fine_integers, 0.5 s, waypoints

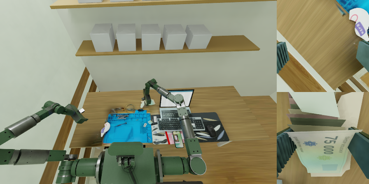R 618 -139 43, 0 1 -100, 98 21 0, 61. L 364 404 256, 33 -2 -94, -68 -70 -22, 86. Camera -78 -70 1114, 62 1 -78, -1 -100 -3
61841,-13949,4284,-19722,-24355,-61,6087,36401,40446,25568,-27540,11735,-4814,8592

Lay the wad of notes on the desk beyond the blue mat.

61919,-13852,3787,-19702,-24376,-94,8600,36417,40461,25582,-27534,11729,-4813,8530
